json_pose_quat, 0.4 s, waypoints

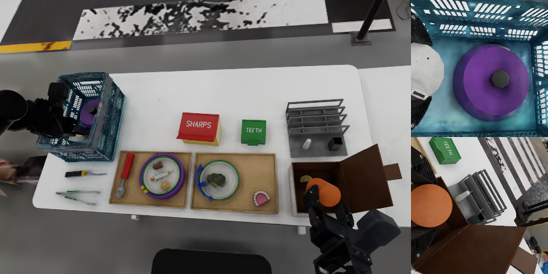R 284 -398 154, 78 -12 -61, -39 -86 -34, 55. L 519 407 73, 20 16 -97, 1 -99 -16, 72. Camera 143 -205 858, 41 16 -90, 4 -99 -16
{"right": {"position": [0.284, -0.398, 0.154], "rotation": [0.063, -0.858, 0.260, -0.438], "gripper": 0.055}, "left": {"position": [0.519, 0.407, 0.073], "rotation": [0.082, -0.992, 0.002, -0.100], "gripper": 0.072}}

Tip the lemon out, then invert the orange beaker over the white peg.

{"right": {"position": [0.294, -0.398, 0.154], "rotation": [0.030, -0.878, 0.286, -0.383], "gripper": 0.040}, "left": {"position": [0.519, 0.409, 0.049], "rotation": [0.083, -0.992, 0.001, -0.099], "gripper": 0.055}}
